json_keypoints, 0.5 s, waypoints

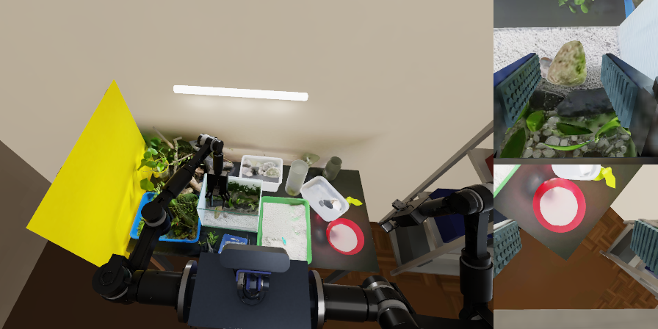R 305 -496 425, 30 0 -95, 62 -76 20, 84. L 446 189 127, -36 4 -93, 9 100 1, 52. Camera -118 14 1315, 57 3 -82, 7 -100 1
{"right": {"points": [268.6, -496.2, 539.5, 272.0, -456.7, 414.7, 337.2, -535.6, 435.3]}, "left": {"points": [488.3, 184.3, 238.9, 449.0, 224.6, 127.1, 442.3, 153.4, 126.6]}}

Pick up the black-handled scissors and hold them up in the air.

{"right": {"points": [268.6, -496.2, 539.3, 271.9, -456.8, 414.5, 337.2, -535.6, 435.1]}, "left": {"points": [485.8, 185.8, 302.4, 446.0, 210.5, 189.9, 443.1, 168.3, 189.6]}}
